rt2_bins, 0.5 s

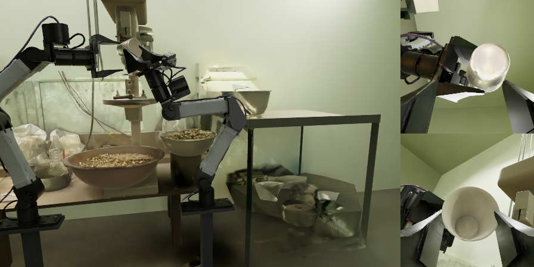R 23 -67 598, -5 38 92, 67 -67 31, 63. L 35 -9 575, 41 -91 3, -2 3 100, 86. Camera -976 -91 474, 96 -20 -18, -21 -98 -1

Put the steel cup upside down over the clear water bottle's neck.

0 128 128 128 128 128 128 188 135 108 130 128 128 129 0
